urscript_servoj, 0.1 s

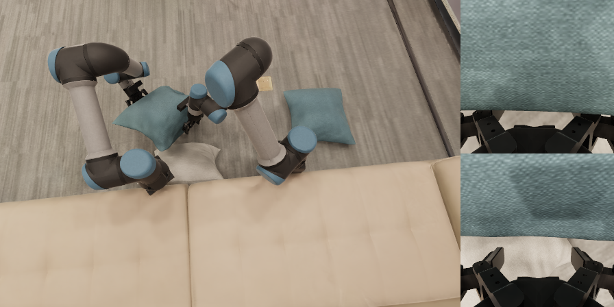R joints -223 -52 125 -165 -72 -8, 260 134 323, -16 26 -95, 68 -67 -29, 85. L joints -117 -27 87 -107 -107 138, 484 420 205, -62 -34 -70, -69 66 30, 85. Camera -294 10 1534, 30 -5 -95, -15 -99 0
servoj([-3.8953, -0.9085, 2.1847, -2.8755, -1.2645, -0.1343]) # right
rq_move(0) # right
servoj([-2.0359, -0.4667, 1.5116, -1.8704, -1.8732, 2.4047]) # left
rq_move(1) # left

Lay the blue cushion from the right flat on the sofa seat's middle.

servoj([-3.8958, -0.9207, 2.1905, -2.8828, -1.2652, -0.1336]) # right
servoj([-2.0465, -0.4778, 1.5228, -1.8680, -1.8801, 2.4059]) # left
rq_move(0) # left
